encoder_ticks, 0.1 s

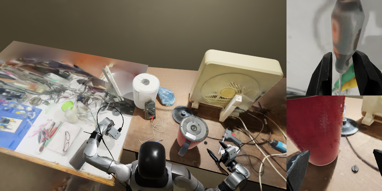R joints 30 -52 -76 -4 45 40 86, 159 -346 149, 82 50 -27, 50 -86 -6, 82. L joints 78 121 77 5 -1 -17 -76, 254 290 18, 6 15 -99, -87 50 3, 22. Camera -141 33 1043, 57 3 -82, 6 -100 0
2384,1452,1179,2005,2557,2498,3025,82,2937,3429,2923,2100,2034,1853,1180,22

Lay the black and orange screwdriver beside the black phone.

2384,1452,1179,2005,2557,2498,3025,82,2878,3363,2958,2048,2024,1792,1122,0
